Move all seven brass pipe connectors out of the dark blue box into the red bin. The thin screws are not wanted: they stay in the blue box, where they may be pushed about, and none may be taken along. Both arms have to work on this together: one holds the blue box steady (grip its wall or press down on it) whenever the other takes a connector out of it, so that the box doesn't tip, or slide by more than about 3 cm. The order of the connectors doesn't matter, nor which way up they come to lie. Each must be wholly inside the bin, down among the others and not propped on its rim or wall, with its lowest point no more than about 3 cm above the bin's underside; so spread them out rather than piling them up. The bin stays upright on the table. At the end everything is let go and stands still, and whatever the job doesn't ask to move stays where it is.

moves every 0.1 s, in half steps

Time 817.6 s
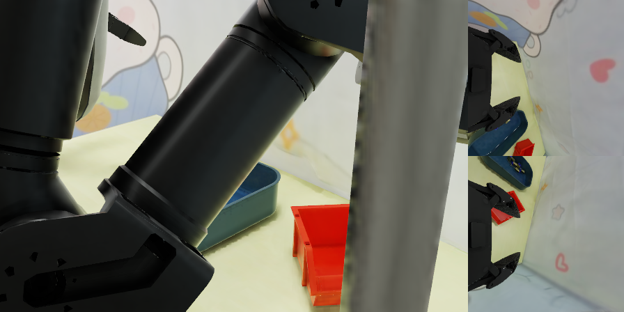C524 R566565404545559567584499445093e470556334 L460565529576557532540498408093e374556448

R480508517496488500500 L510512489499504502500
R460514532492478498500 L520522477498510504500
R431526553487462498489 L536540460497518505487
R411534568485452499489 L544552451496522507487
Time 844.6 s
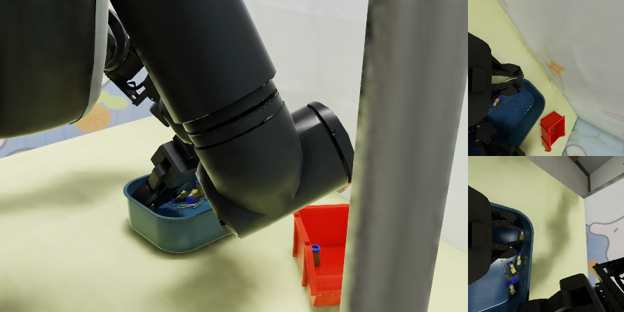C524 R464621467450578537567508574029e508554362 L501611494571570489492492401006e384558463

R498502499500500500471
R499502497498500499471
R499502497
hold
hold
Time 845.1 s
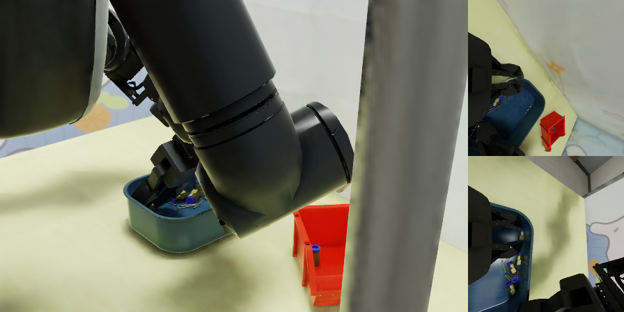C524 R464621467450579537567508574029e509554362 L501611494571570489492492401006e384558463

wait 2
R499472497
R502444496
R532414485
R564402465
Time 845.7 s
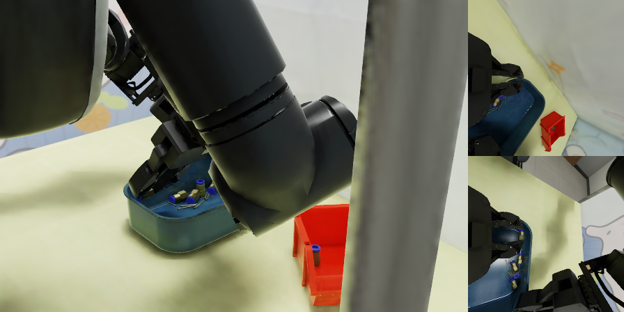C524 R467610462449579535566510574029e513551360 L501611494571570488492492401006e384558463

R598414450500496496490
R608424448496492494490
R626454448488484488490
R633474447483478485490
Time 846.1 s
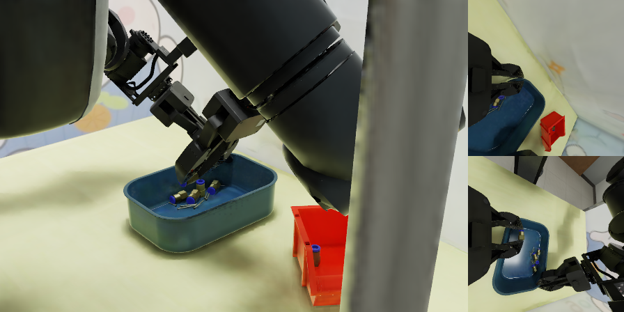C524 R487599449450583523558513580029e527541354 L501611494571570488492492401006e384558463

R642494447476474481490
R642504447472470480490
R644506448472468480490e548442526
R645506446472470480490e540446528
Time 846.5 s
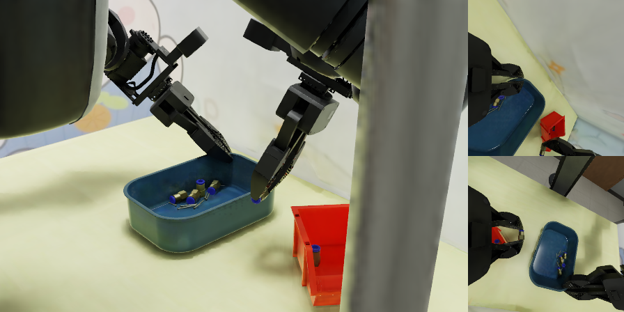C524 R511599438457590498542523588029e538529357 L501611494571570488492492401006e384558463

R637506447474472480490
R632506449474472480490
R600504465480480486490
R569500478487486491490e519462525
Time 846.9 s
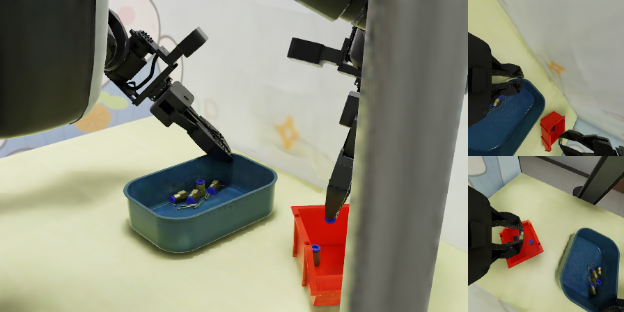C524 R536602427471591472527536589029e543521363 L501611494571570488492492401006e384558463

R533498492494492495490e514470516
R515496501
R502496505
R502496505
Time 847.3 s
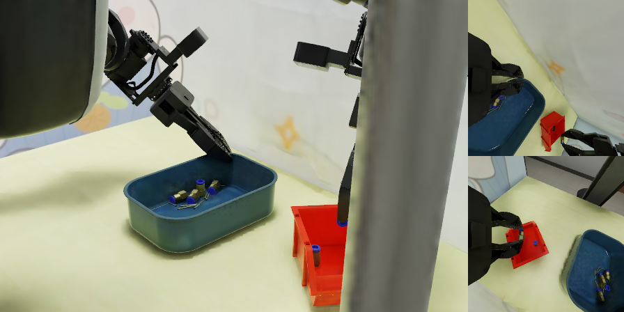C524 R539602425473591469526538589029e545518364 L501611494571570488492492401006e384558463

R502496505
R502496505
R502496505
R500498504
R501498503
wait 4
R493522492504504511490
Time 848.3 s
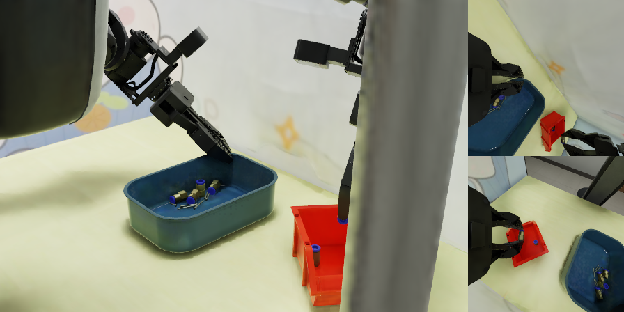C524 R540601426473592470526537589029e545518364 L501611494571570488492492401006e384558463

R486544482506508519490
R480570468501508512490
R472580466
R469568473e493512496
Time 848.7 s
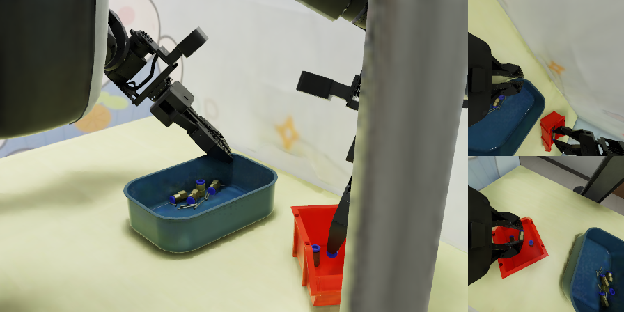C524 R535614422465590474527536589029e543522361 L501611494571570488492492401006e384558463

R476552477e497504501
R491526487497500501514
R495512493497500501507
R496504498500500500505
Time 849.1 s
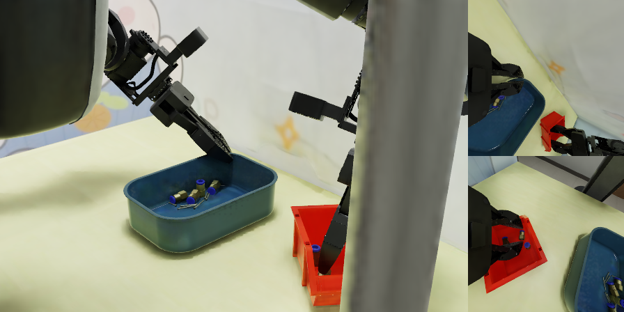C524 R533619421465590473526537589035e542523362 L501611494571570488492492401006e384558463

R497502496
R498502495
R501504494
R500504496
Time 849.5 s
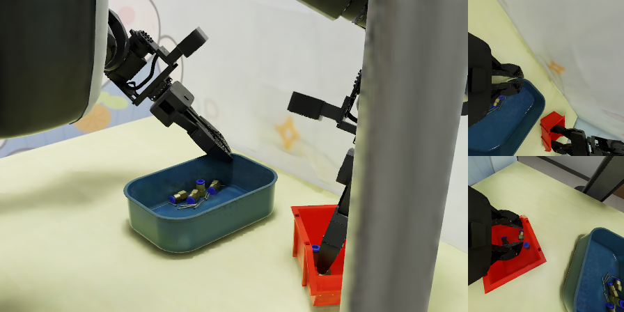C524 R533619421465590474526536589036e542523362 L501611494571570488492492401006e384558463

R500502496
hold
hold
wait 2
R510476507
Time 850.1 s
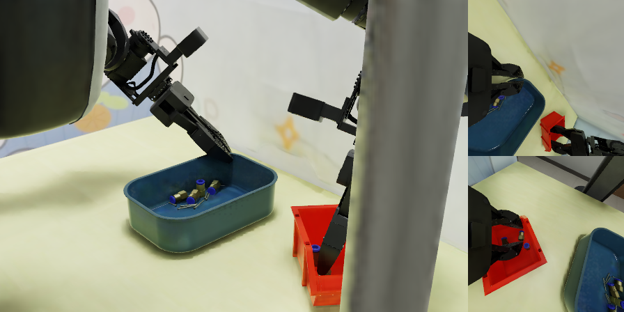C524 R533619420465590473526537589036e543522362 L501611494571570488492492401006e384558463

R520452514
R533418532
R540396542503502499500
R501414570516522499500
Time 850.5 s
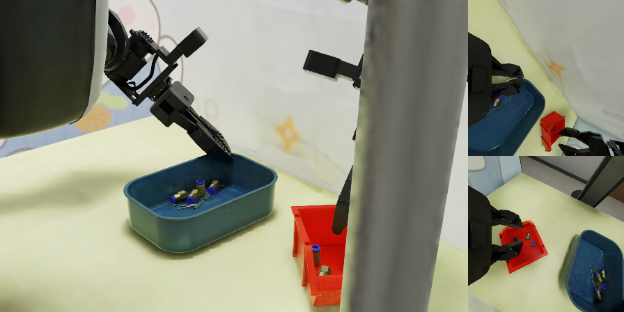C524 R538604426464590476530536588036e545518362 L501611494571570488492492401006e384558463

R459442591525538499500
R417474591528542503490e495512484
R401494592532546502490e484534483
R395502586532546502492
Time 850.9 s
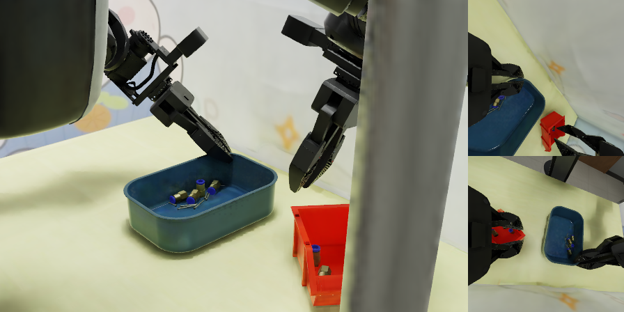C524 R524599446463592509560517578028e543522360 L501611494571570488492492401006e384558463

R392504587530546503500
R391506589529542505500
R390510588529540505500
R397514583524536505500
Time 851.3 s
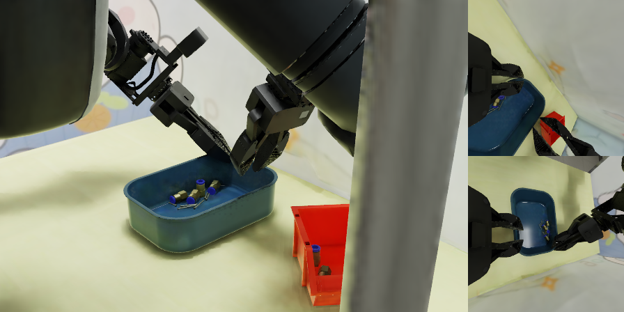C524 R507601462470588536580503560026e533536361 L501611494571570488492492401006e384558463

R398516577522532506500
R424514559516522503500e408570519
R442512536509514504500e429546512
R473506518504508504500
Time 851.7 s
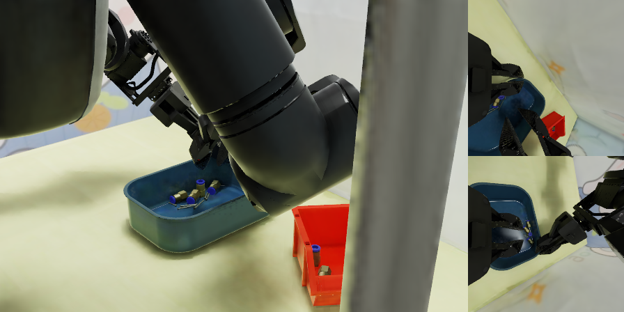C524 R491605475475582551589499545026e515550365 L501611494571570488492492401006e384558463

R490502506
hold
hold
hold
R494522517
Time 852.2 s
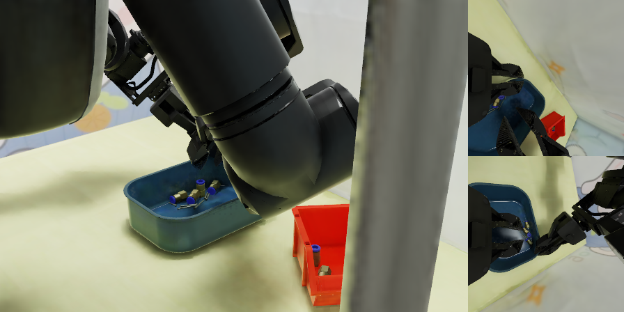C524 R490605476475582552590499544026e513551366 L501611494571570488492492401006e384558463

R486546529
R481556529
R482552527
R487540522
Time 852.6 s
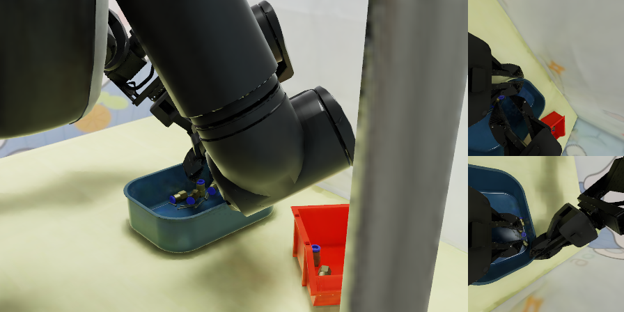C524 R488615482475582552590499544026e510553369 L501611494571570488492492401006e384558463

R489532517
R496516509498500499474
R496506503498500499474
R500500504501500498483
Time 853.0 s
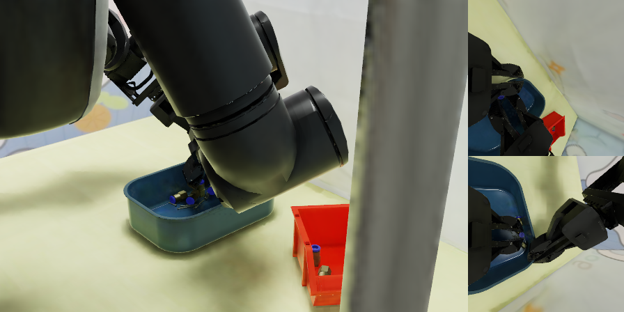C524 R486618483475582551590500544016e508553371 L501611494571570488492492401006e384558463

R501500503501500498484
R499498502500500500484
R499498502500500500484
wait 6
R501470498
R502438496
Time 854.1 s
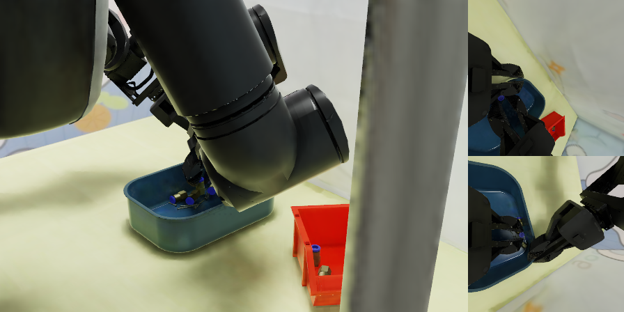C524 R486615483476583550590500544016e509553371 L501611494571570488492492401006e384558463

R520410469
R539402434
R564420411503508495490
R576438404504516493490
